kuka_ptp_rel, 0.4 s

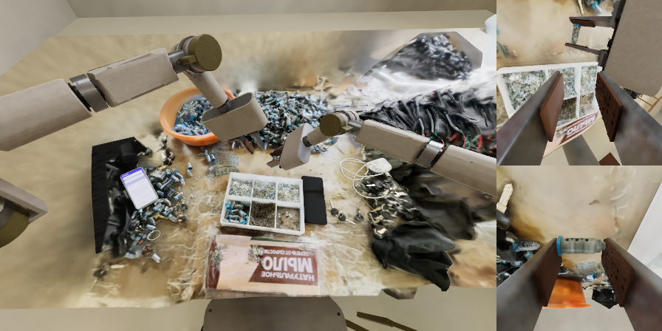R joints -19 93 -38 -81 -47 -41, 665 21 52, 18 53 -83, -95 30 -1, 39. L joints 4 76 -58 -109 69 -36, 615 87 184, -2 -48 -88, -5 -88 48, 30. Camera 256 98 627, 55 2 -83, 3 -100 -1

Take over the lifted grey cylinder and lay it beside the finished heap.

R: PTP_REL {A1 -1.64, A2 4.30, A3 8.48, A4 2.36, A5 0.12, A6 -5.26}
R: GRIP(31.6)
L: PTP_REL {A1 -0.38, A2 -1.47, A3 -1.49, A4 -0.18, A5 0.19, A6 -0.17}
L: GRIP(29.5)
